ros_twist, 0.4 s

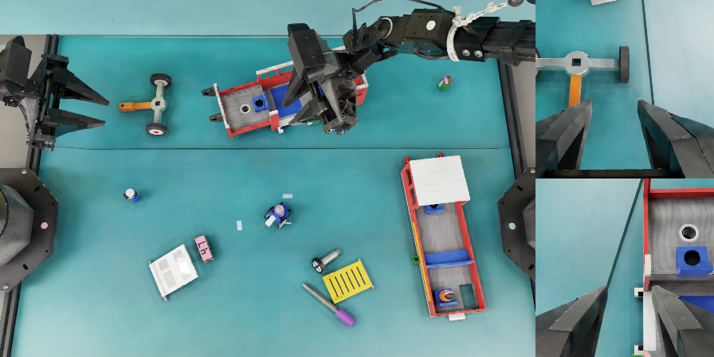R 184 -23 92, -22 65 -73, 95 30 -2, 29. L 192 298 79, -2 -90 -44, -100 2 1, 31. Camera -149 8 809, 29 1 -96, 0 -100 -1

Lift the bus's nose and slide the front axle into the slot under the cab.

right_twist: {linear: {x: -0.001, y: -0.001, z: 0.000}, angular: {x: -0.01, y: -0.01, z: 0.01}}
right_gripper: {position: 0.028}
left_twist: {linear: {x: 0.040, y: 0.011, z: -0.056}, angular: {x: 0.16, y: -0.01, z: -0.04}}
left_gripper: {position: 0.030}
